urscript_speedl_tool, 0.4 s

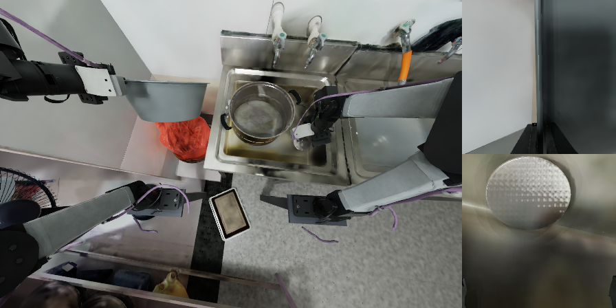R 375 558 255, 29 95 9, -21 -3 98, 87. L -315 292 298, 36 67 65, -4 70 -71, 5. Camera 542, -1 96 27, 100 1 0

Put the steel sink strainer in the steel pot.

speedl(in_tool([0.023, -0.001, 0.059, -0.01, 0.00, 0.00]), a=5) # right
rq_move(8) # right
speedl(in_tool([0.000, 0.000, 0.000, 0.00, 0.00, 0.00]), a=5) # left
rq_move(255) # left
